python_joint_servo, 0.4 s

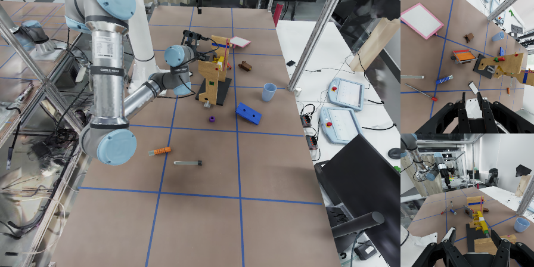R joints 37 -91 126 -22 110 19, 352 -186 369, 26 82 -51, 94 -34 -7, 88. L joints -52 -83 -138 -116 -132 -81, 328 323 345, 9 -45 -89, 17 -87 46, 33. Camera 414 -1141 1008, -3 58 -82, 100 6 0
right.servo_j([0.654, -1.586, 2.199, -0.383, 1.928, 0.338])
right.gripper.move(0.088)
left.servo_j([-0.903, -1.441, -2.403, -2.031, -2.309, -1.406])
left.gripper.move(0.033)

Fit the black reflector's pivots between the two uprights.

right.servo_j([0.489, -1.100, 2.352, -1.394, 1.848, 0.336])
